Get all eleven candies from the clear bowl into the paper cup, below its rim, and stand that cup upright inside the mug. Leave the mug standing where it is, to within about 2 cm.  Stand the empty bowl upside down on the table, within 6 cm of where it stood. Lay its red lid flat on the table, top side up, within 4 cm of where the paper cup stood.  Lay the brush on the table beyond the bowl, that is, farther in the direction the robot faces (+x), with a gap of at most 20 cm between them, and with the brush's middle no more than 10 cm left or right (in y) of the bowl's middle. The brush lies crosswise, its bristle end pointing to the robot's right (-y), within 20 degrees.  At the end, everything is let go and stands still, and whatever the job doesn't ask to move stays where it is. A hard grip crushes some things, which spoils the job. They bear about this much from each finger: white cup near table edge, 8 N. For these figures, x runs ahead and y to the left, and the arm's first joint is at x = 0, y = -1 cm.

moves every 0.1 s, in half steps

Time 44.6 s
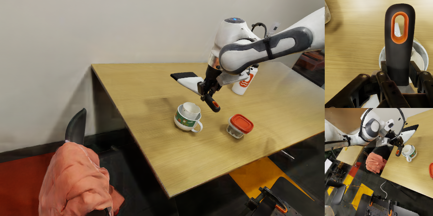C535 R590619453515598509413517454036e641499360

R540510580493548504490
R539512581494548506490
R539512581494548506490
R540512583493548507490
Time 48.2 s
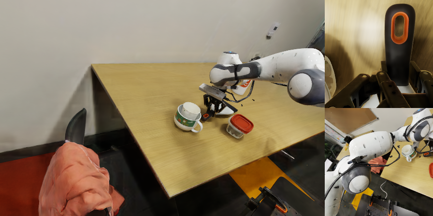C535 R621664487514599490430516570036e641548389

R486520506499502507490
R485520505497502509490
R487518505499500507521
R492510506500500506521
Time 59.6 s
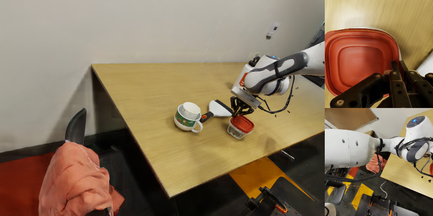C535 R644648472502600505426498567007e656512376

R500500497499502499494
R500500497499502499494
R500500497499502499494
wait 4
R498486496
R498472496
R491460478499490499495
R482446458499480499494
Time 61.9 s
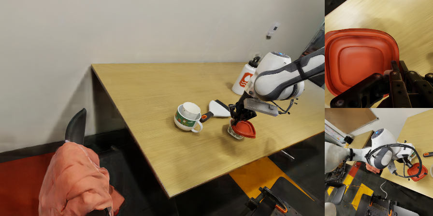C535 R625634436500600502400500500007e657491354

R453446419504450498495
R450450422504450498494
R446454426503450500495
R440458429504450501495
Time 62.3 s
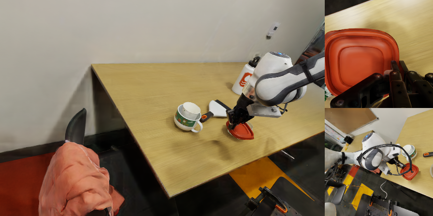C535 R617632424500600501403501475007e655487347

R435464432504450501495
R431468434504450501494
R428476439504450501495
R427482444503450503494
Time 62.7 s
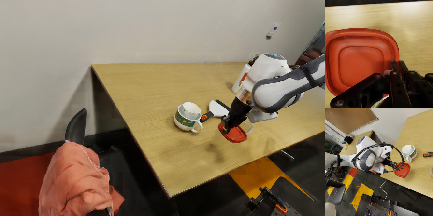C535 R607632414500600501413501451007e653486343

R427492452503450503495
R428500459503450500495
R427512469503450500495
R424524475503450500495
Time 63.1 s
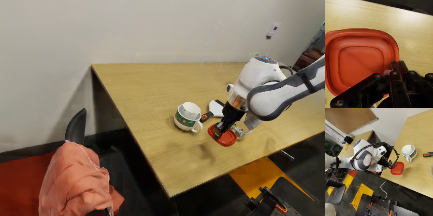C535 R598634406501600501428501431007e650487344

R420536482501450501495
R418544491501450501495
R414548498500450503495
R411552503500450503495
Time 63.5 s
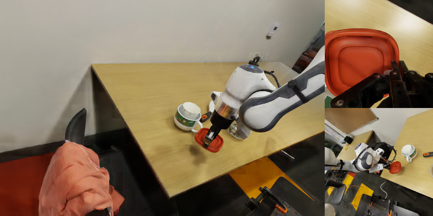C535 R588642400501600500448500415006e646491351

R411554506501450501495
R411556509501450501495
R413558510501450501495
R417554512501452501495
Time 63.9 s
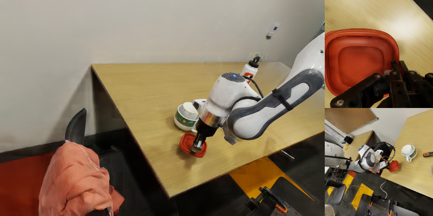C535 R577652397500600499471499404006e641498359

R434538517503464500495
R442532520504468501495
R448526522506472500495
R452522524506474500495
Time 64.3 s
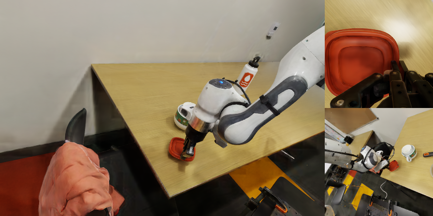C535 R570658395500600498486498401006e636505365

R457518522506478500495
R465510525506484500495
R475508526506490500495
R481506529506494500495
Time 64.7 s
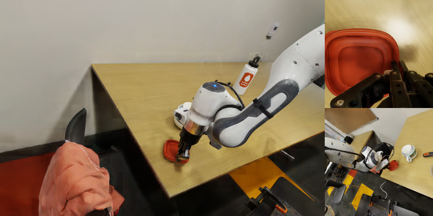C535 R567662395500600497493497400006e634509367

R484506529506494500495
R484508526506496500495
R484508526506496500495
R482508524506496500495
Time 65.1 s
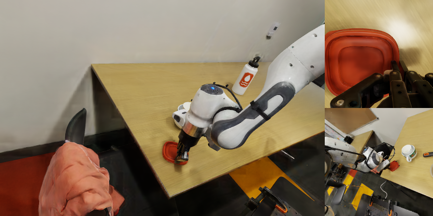C535 R567665395500600497494497400006e633511368

R482502524506496500495
R484498526506498500495
R485498524506498500495
R486496523506498500495
R486496523506498500495
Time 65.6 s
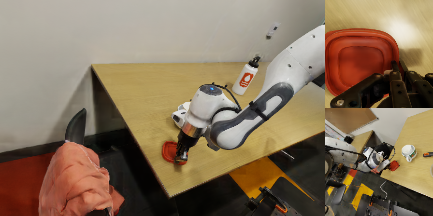C535 R567666395500600497495497400007e632511369

R486496523506498500494
R488496519
R490494513
R495494509
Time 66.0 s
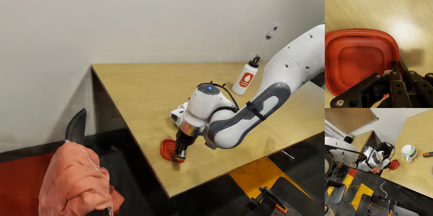C535 R565666398500600499496500400007e631512368

R499494504
R501496501
R504496498
R504496498
R503496497
R503496497
R503496497
R504496498
R503496497
R503496497
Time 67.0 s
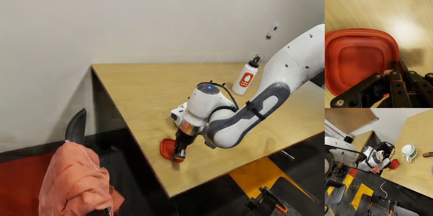C535 R565665398500600500496500400006e631512368

R504496498500500500521
R503496497500500500521
R503496497500500500519
R503498497500500500509
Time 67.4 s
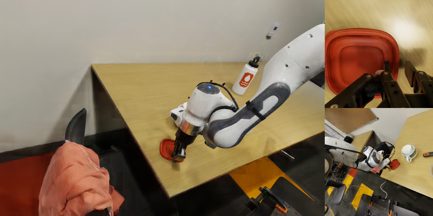C535 R565665398500600500496500400027e631512368

R504498496
R503498497
hold
hold
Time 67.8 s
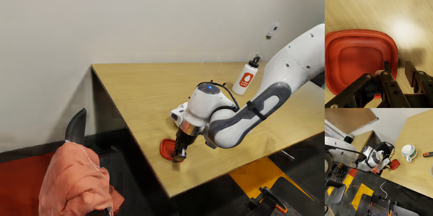C535 R565665398500600500496500400027e631511368

hold
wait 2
R503476500500502500508
R504450498500502500508
R520412497500500500506
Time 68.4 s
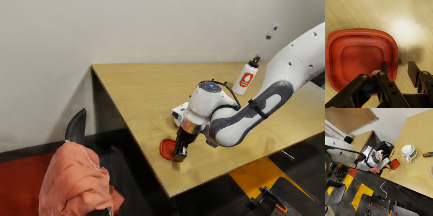C535 R565662398499600500496500400035e633509367

R538384495
R556366493
R566358491
R572358488
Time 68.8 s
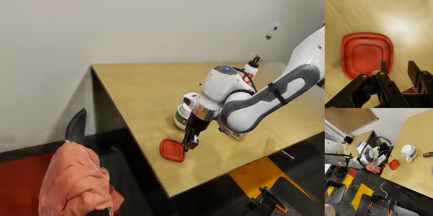C535 R570644399498600500496499400035e642497358

R570358487
R569360486
R568360487
R556380490
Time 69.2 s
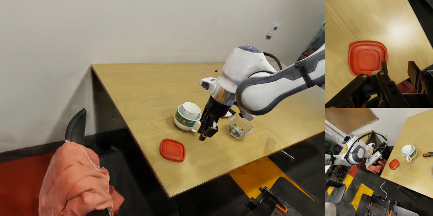C535 R579625398499600498496498400035e649486341

R546400492
R528436494
R513464495
R503482497
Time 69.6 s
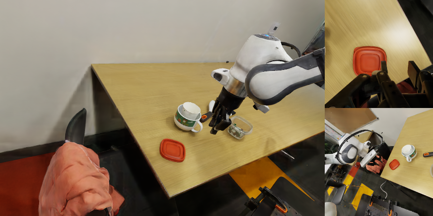C535 R584616397501600501496501400035e649481327

R496490499
R492492500
R489490503
R489490503
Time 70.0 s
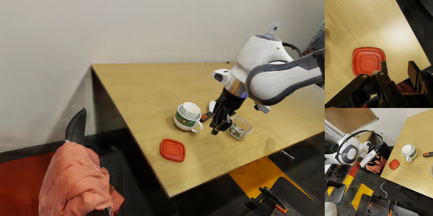C535 R585616396501600500496500400035e649481326

R490490504
R492492503
R494494503
R497498503
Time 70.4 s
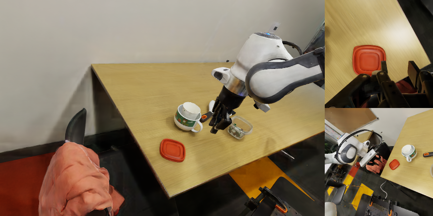C535 R584615397500600500496500400035e649481326

hold
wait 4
R500504500497502500500e500500506
R504506498493502502500e502502510
R511512497489504503500e503502517
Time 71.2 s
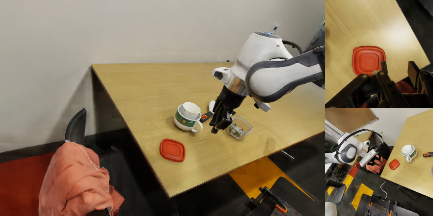C535 R585615396500600499496499400035e649481326

R518520495482506507500e506504525
R524528495476508510500e508506535
R531536494469512515500e510510545
R535544492465514519500e510512554
